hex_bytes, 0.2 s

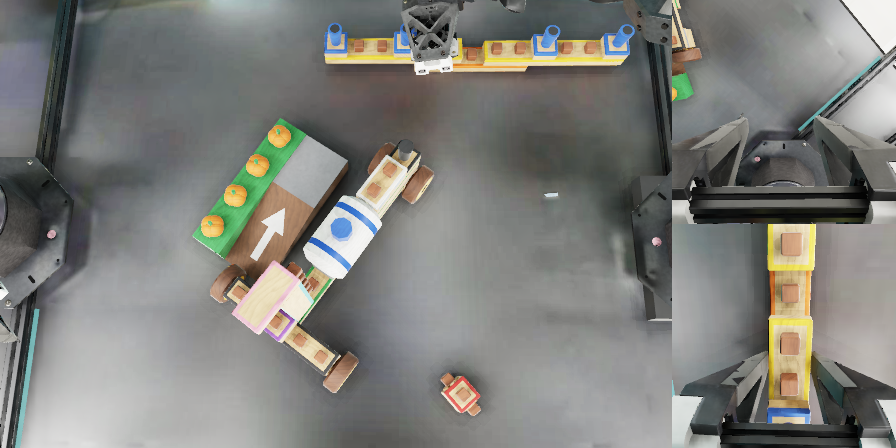R 112 733 440, 24 97 -1, -2 -1 -100, 31. L -319 483 12, 15 98 -15, -72 0 -70, 50. Camera 774, -4 97 25, 100 4 0

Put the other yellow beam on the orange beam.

7FD8058007FE800800FFF8008008008008008002FC
